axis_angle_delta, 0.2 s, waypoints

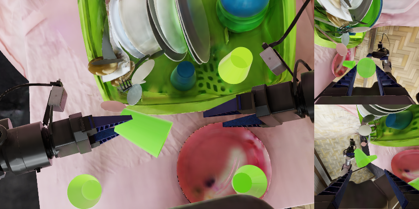R 262 -134 258, 12 87 -48, -17 -46 -87, 99. L 295 38 225, 12 -98 -13, 17 -11 98, 55. Camera 182 1 974, 18 -4 -98, -21 -98 0

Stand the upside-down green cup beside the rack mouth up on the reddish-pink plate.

right position: 0.2 1.7 2.8; rotation: 0.93 -0.27 -0.24 9.0; gripper: 10.0
left position: 0.4 -0.5 1.4; rotation: -0.44 0.81 0.38 9.8; gripper: 1.5
